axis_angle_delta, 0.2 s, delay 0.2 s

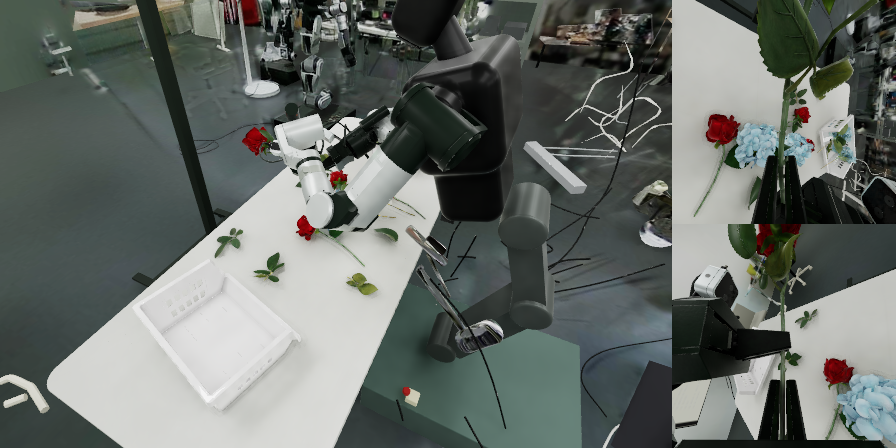R 371 25 272, 54 72 -44, 25 -64 -73, 4. L 421 42 283, 33 -54 -77, 10 -80 60, 5. Camera -157 845 880, 38 -65 -66, -87 -50 -1

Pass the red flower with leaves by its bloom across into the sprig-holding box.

right position: -0.1 0.1 0.2; rotation: 0.88 -0.19 0.43 0.4; gripper: 0.0
left position: -0.8 1.3 2.5; rotation: 0.52 0.73 0.43 0.1; gripper: 3.2
